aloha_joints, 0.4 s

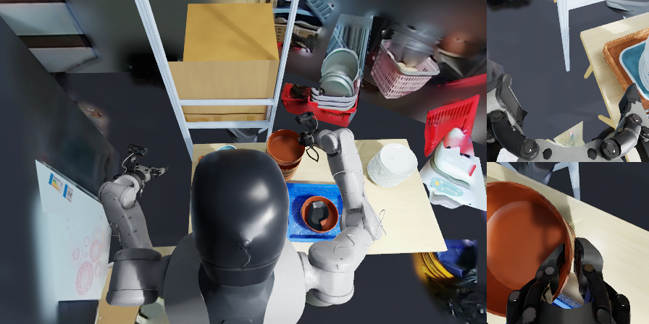R joints -43 -48 65 -79 -32 -13 67, 578 -306 224, 52 34 -78, 43 -90 -10, 11. L joints 83 -85 -116 -118 61 -34 -70, 457 339 253, 78 -23 -58, -28 -96 -1, 121. Camera -43 -7 1246, 45 -3 -89, -3 -100 2
[1.442, -1.476, -2.028, -2.053, 1.062, -0.597, -1.225, 1.00, -0.745, -0.831, 1.140, -1.374, -0.567, -0.231, 1.170, 0.09]

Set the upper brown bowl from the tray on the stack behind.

[1.442, -1.476, -2.028, -2.053, 1.062, -0.597, -1.225, 1.00, -0.781, -0.844, 1.125, -1.331, -0.594, -0.257, 1.108, 0.00]
